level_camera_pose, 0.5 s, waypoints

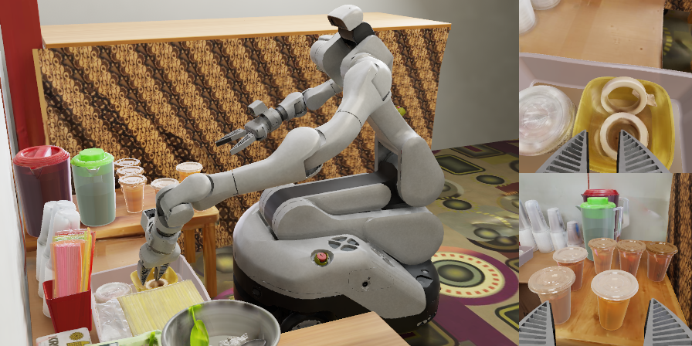R -124 670 2114, -80 37 -48, -51 0 86, 102. L -302 837 1453, -30 84 44, 83 1 56, 32. Base. Camera 908, 0 34 94, 100 0 0
R469668779420537452449500586102 L424709613470584544583501556032 B500500500

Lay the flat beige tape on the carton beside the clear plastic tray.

R469668779420537452448500586104 L424714615470585544583500555032
